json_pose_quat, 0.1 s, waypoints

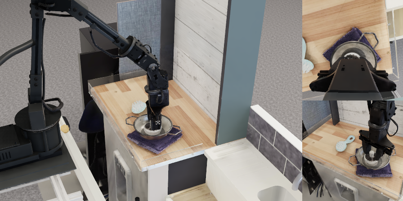R 270 -52 50, 4 -1 -100, -24 -97 0, 33. Camera -119 -914 716, 34 77 -54, 91 -40 0
{"arm": {"position": [0.270, -0.052, 0.050], "rotation": [0.002, 0.993, -0.119, 0.018], "gripper": 0.033}}

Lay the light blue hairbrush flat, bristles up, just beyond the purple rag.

{"arm": {"position": [0.270, -0.052, 0.060], "rotation": [0.000, 0.992, -0.121, 0.014], "gripper": 0.034}}
